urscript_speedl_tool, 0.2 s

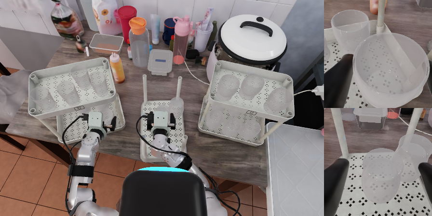R 13 754 413, 7 32 94, 100 -2 -6, 71. L -225 793 419, 11 42 90, 99 -3 -11, 68. Camera 907, 2 86 51, 100 -2 0

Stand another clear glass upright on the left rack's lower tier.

speedl(in_tool([0.006, -0.002, -0.004, 0.02, 0.01, 0.00]), a=5) # right
rq_move(18) # right
speedl(in_tool([-0.001, 0.001, -0.005, -0.03, 0.00, -0.04]), a=5) # left
rq_move(75) # left
